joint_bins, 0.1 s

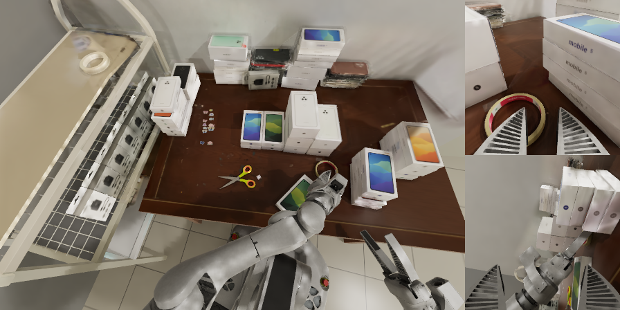R joints -87 -24 12 -78 86 -58 35, 313 -163 130, 68 73 10, 16 -2 -99, 119. L joints 44 13 53 -70 -52 31 24, 498 -52 19, 77 -29 -57, -35 -93 0, 44. Base. Camera 126 163 756, 37 24 -90, 42 -90 -7

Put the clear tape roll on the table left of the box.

128 128 128 128 128 128 128 255 127 127 128 131 129 127 127 96 128 128 128
